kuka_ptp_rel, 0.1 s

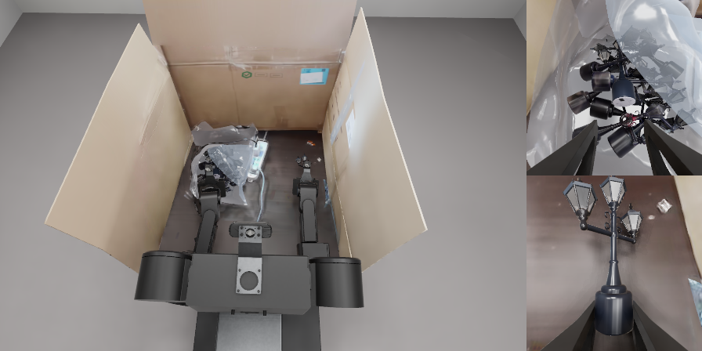R joints -11 -1 2 -90 2 -4 62, 490 -191 26, 64 -3 -77, -5 -100 1, 32. L joints 5 -1 -10 105 -4 16 -59, 457 182 91, 78 10 -62, 11 -99 -1, 46. Camera -139 -39 1207, 49 2 -87, 2 -100 -1

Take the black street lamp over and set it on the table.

R: PTP_REL {A1 -0.16, A2 -0.03, A3 0.06, A4 0.00, A5 -0.02, A6 -0.05, A7 -0.06}
R: GRIP(0.0)
L: GRIP(46.4)
